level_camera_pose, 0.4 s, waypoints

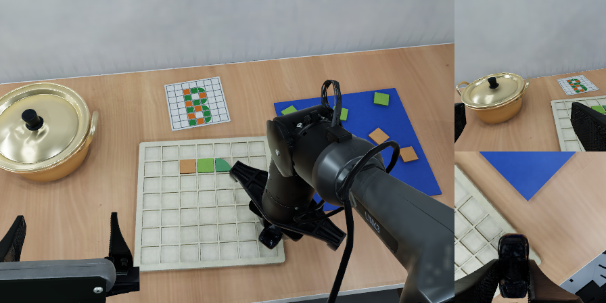R 73 591 237, -1 100 1, 79 1 -62, 29. L -184 489 193, -12 22 97, 99 14 9, 99. Camera 655, 0 86 52, 100 0 0
R518648309499600501579501438029 L454622298488522597599514509099

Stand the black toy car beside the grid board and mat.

R535648308502600498578497437019
